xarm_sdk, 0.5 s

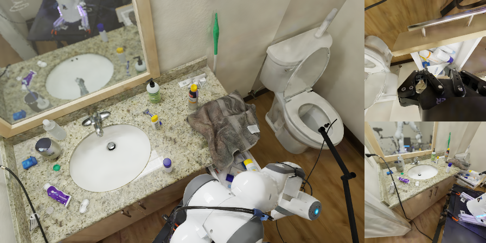R 521 -87 -9, 23 47 -85, -78 61 13, 55. Camera 99 64 1143, 37 27 -89, 59 -81 -1
arm.set_servo_cartesian([520.8, -86.6, -9.2, 171.7, 30.5, -132.3])
arm.set_gripper_position(530)

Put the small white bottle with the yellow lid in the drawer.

arm.set_servo_cartesian([549.0, -41.0, -70.1, 172.8, 33.6, -130.2])
arm.set_gripper_position(141)
